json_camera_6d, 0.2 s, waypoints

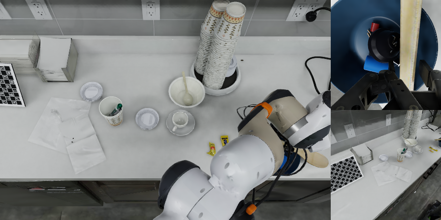R 449 131 1056, -2 46 89, 50 -77 40, 40. Camera 1075, 1 -46 -89
{"arm": {"position": [0.449, 0.131, 1.056], "rotation": [-0.869, -0.447, 0.214, 0.495, -0.769, 0.405], "gripper": 0.040}}

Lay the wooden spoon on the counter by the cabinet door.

{"arm": {"position": [0.449, 0.131, 1.057], "rotation": [-0.872, -0.440, 0.214, 0.489, -0.775, 0.401], "gripper": 0.000}}
